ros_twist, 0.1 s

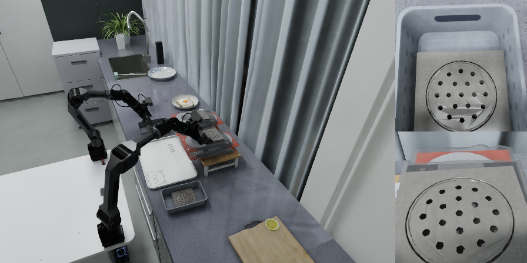R 516 -113 198, 83 3 -55, 3 -100 -2, 103. L 334 293 88, 56 -5 -83, -8 -100 1, 103. Camera 84 -1063 977, 31 75 -59, 92 -38 0

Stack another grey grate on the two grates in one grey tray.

right_twist: {linear: {x: 0.000, y: 0.000, z: 0.000}, angular: {x: 0.00, y: 0.00, z: 0.00}}
right_gripper: {position: 0.104}
left_twist: {linear: {x: -0.001, y: -0.001, z: 0.023}, angular: {x: 0.00, y: 0.00, z: 0.00}}
left_gripper: {position: 0.104}
